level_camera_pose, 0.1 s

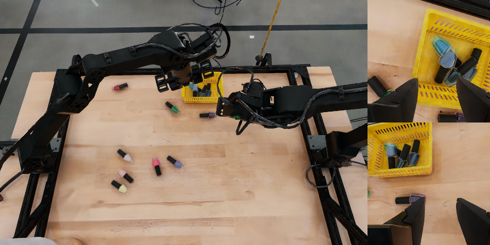R 170 625 346, -20 78 59, 97 24 1, 28. L 15 646 447, 15 95 28, 96 -21 20, 34. Camera 742, 0 91 42, 100 0 0
R542656337480578559597524501028 L504662362515595528596479520034

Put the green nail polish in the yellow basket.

R542656337480578559597524501029 L494663357505599512586489551037
